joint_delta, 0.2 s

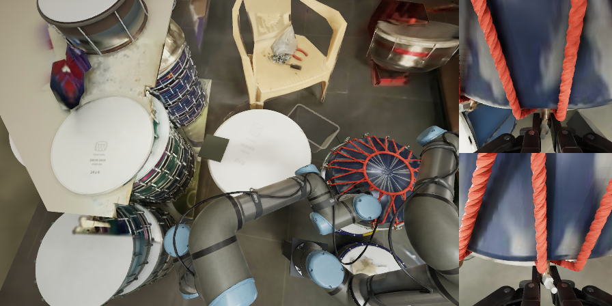R joints -122 -117 -87 -70 96 -149, 485 -705 565, 1 14 -99, 90 44 7, 14. L joints -148 -116 -92 -57 95 -6, 255 -341 560, 13 -6 -99, -79 -61 -7, 14. Camera 108 15 1541, 30 13 -94, 17 -98 -8

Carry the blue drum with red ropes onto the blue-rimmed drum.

R489487504508500489486 L487480519498509488486
